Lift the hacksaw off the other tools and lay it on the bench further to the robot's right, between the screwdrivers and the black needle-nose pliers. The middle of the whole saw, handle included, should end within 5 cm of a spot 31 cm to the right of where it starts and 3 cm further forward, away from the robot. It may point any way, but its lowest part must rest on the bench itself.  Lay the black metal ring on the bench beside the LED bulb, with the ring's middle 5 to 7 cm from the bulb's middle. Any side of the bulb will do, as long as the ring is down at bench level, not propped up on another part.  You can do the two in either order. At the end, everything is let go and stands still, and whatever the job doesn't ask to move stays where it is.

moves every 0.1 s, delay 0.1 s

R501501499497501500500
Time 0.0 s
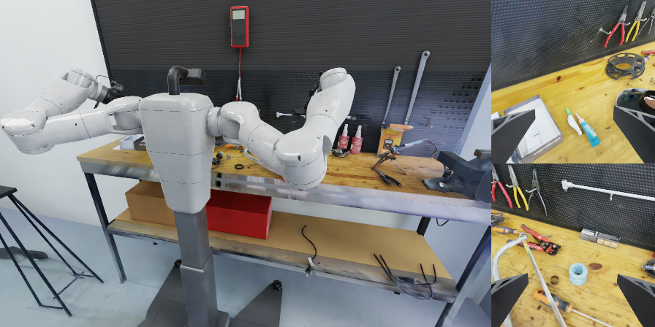C523 R564553481490557581599499513089e534547368 L367553530552557563578499437090e336545415

R502502498494502500500
R504503496488504500500e504467501
R506505494484506500500e505456503
R508507492479507499500
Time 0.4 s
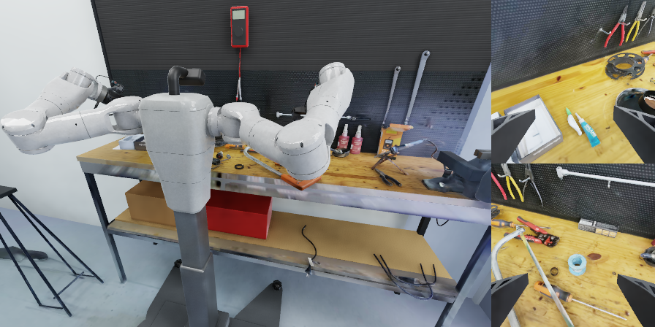C523 R565554480493567574600502508089e534538369 L367553530552557563578499437090e336545415

R508507492477508500500
R508506493476508500500e488412524
R510508489475509499500e482412535
R510507490478507498500
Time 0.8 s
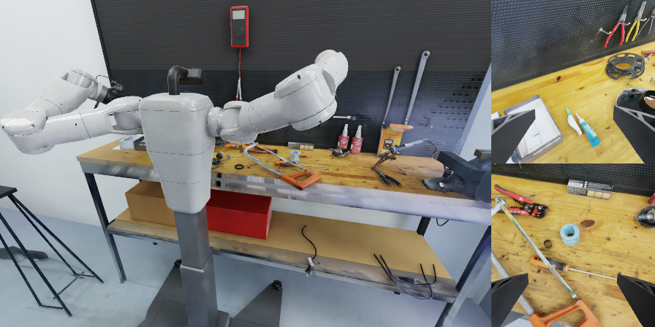C523 R567557477499587549600504496089e533511376 L367553530552557563578499437090e336545415

R509505491481506499500
R505503495487505500500e486460532
R504501496491504499500e486470525
R503500497495502499500
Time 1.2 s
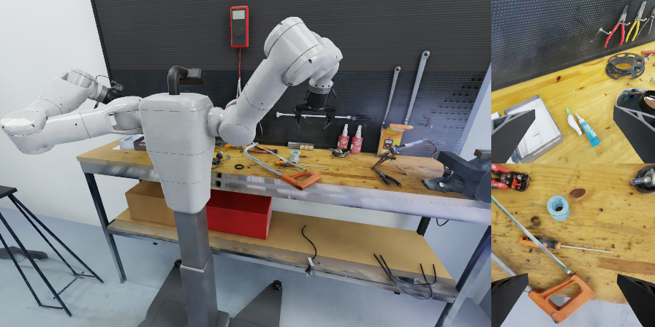C523 R570559474502596528599501488089e529491389 L367553530552557563578499437090e336545415

R502500499
hold
hold
hold
R495504499501496500460
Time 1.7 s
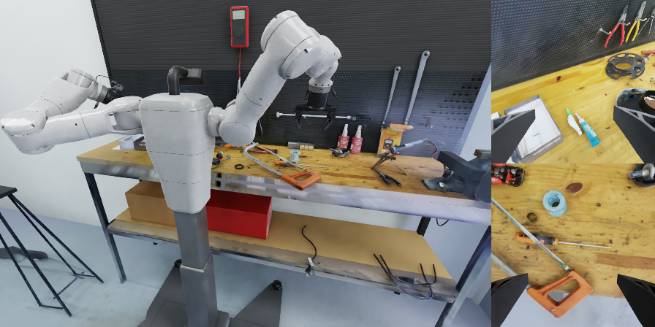C523 R570559474503597525599500487089e527488392 L367553530552557563578499437090e336545415

R489510498501492500460
R478520495501486501464e486495496
R471526493502480501483e484495495
R465533488501477500494
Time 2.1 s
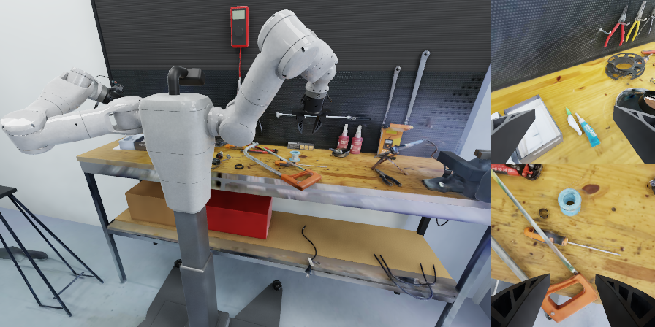C523 R564565473499596528600500504043e525488390 L367553530552557563578499437090e336545415

R460536490502475501500
R457537491502474502500
R457538491503473503500
R461534492502476502500
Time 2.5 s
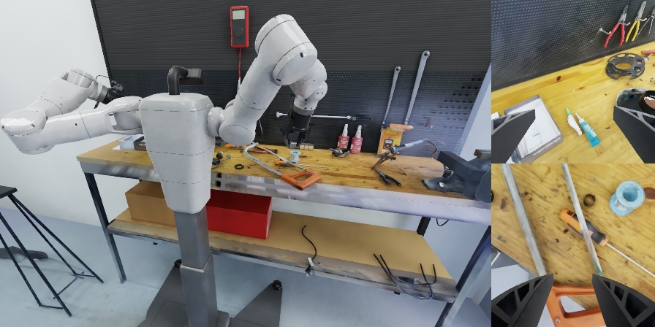C523 R549579469489595529592499540040e524491385 L367553530552557563578499437090e336545415

R465530493502479502500
R475521496502485502500
R483514497501491502500
R492507499500495500500
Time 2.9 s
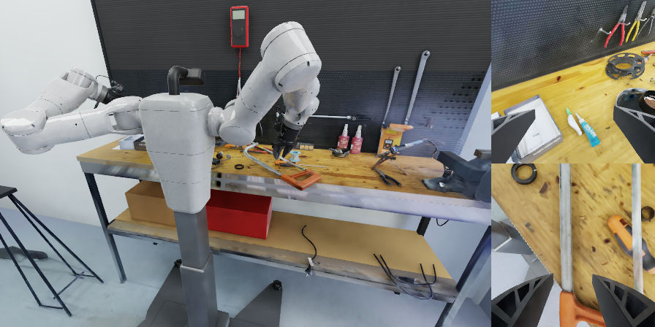C523 R538590466479594527578499563040e526494383 L367553530552557563578499437090e336545415

R496502500
hold
hold
hold
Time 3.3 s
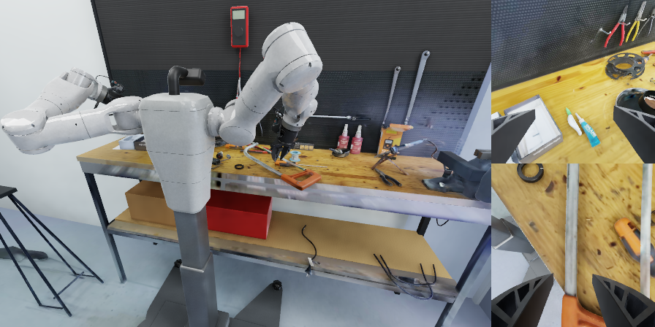C523 R537591466479594526576499565040e527495384 L367553530552557563578499437090e336545415

R499507499
R499514499
R499523498500501502500
R499528498
R498524498
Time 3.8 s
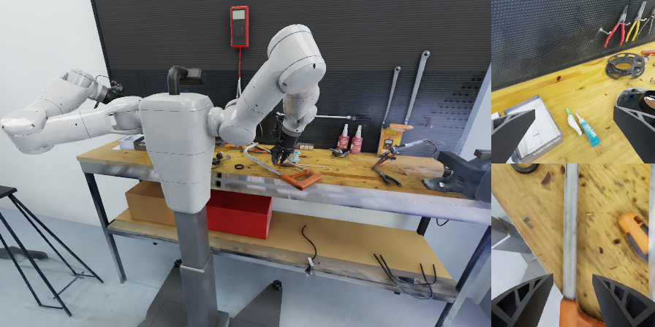C523 R537597466479594527576499565040e530496385 L367553530552557563578499437090e336545415

R496517498
R497513500
R497512500
R497510501
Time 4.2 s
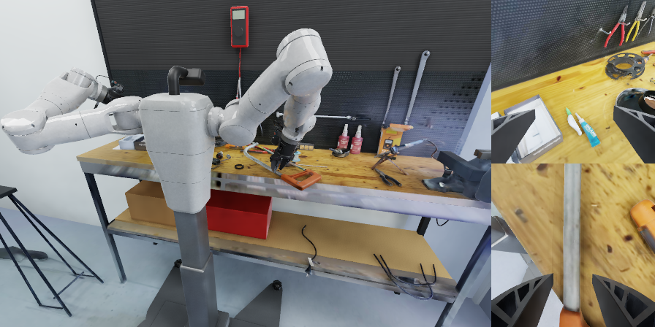C523 R537604466478594526576500564040e534497387 L367553530552557563578499437090e336545415

R497509501
R498506501
R499503500
hold
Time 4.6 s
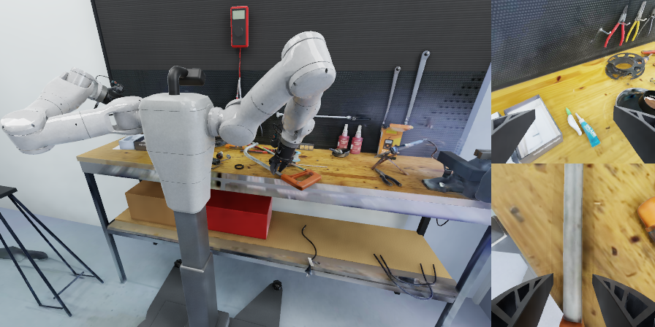C523 R536607467478594526576500565040e537498389 L367553530552557563578499437090e336545415

hold
hold
R500500500500500500460
R500500500500500500460
R500500500500500500475
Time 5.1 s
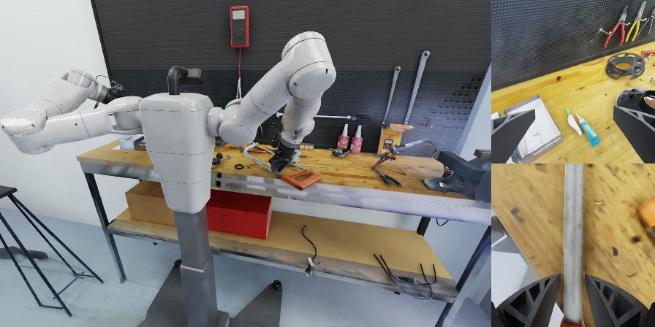C523 R536607466478594526576500565021e537498389 L367553530552557563578499437090e336545415

R500500500500500500483
R500500500500500500483
R500500500500500500483
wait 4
R500493500
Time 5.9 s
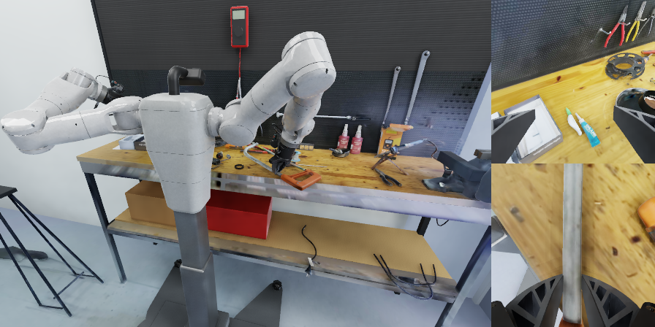C523 R536607466478594526576500565017e537498388 L367553530552557563578499437090e336545415

R500486500
R501479501
R502477501
R502470502
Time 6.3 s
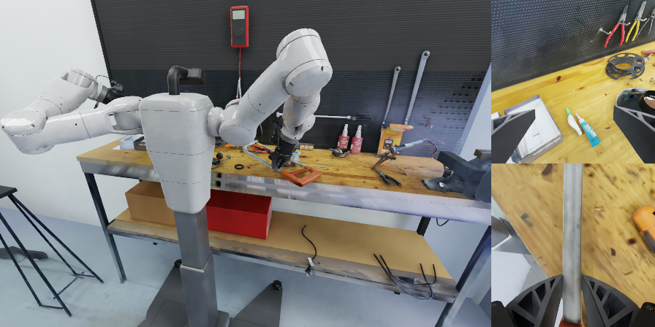C523 R535601466477594525576501565017e533497387 L367553530552557563578499437090e336545415

R503464502
R518460501500502498490
R531459499500504498490
R547474497499506497490e501499501
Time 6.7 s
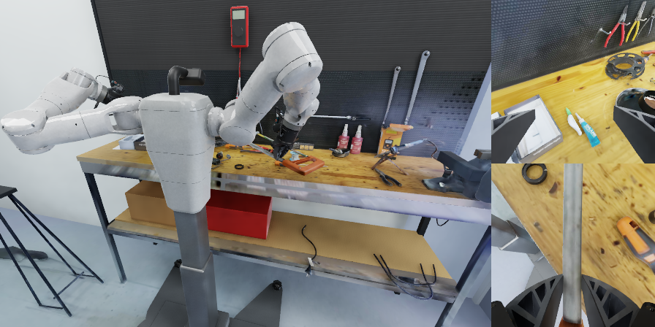C523 R538588465477594524577503564017e527495384 L367553530552557563578499437090e336545415

R555491495497507497490
R557500493496507499490
R557502493497507500490
R558502493497508499490
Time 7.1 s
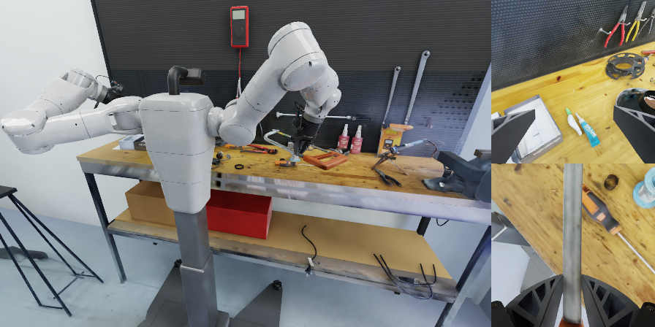C523 R560584463481596522583503556017e531494388 L367553530552557563578499437090e336545415

R557502493496507499490
R557502493496507499490
R557502493497507499490e526512517
R553502493497507499490e524513516
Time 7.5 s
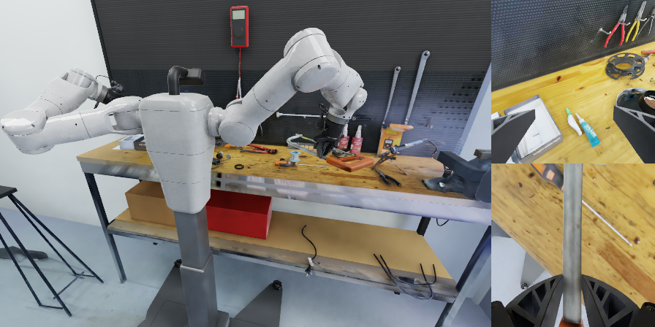C523 R583585459484597518588505547017e541496395 L367553530552557563578499437090e336545415

R549501495497506499490
R536500497498504499490
R525499499500503499490
R511498501
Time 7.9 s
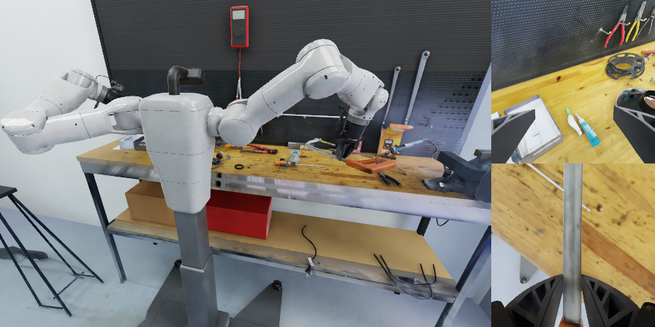C523 R600586457486598515591507540017e549501401 L367553530552557563578499437090e336545415

R504498502
R501498502
R501498501
R501497501
R501497501
R501497501
R501497501
R501498501
R501498500
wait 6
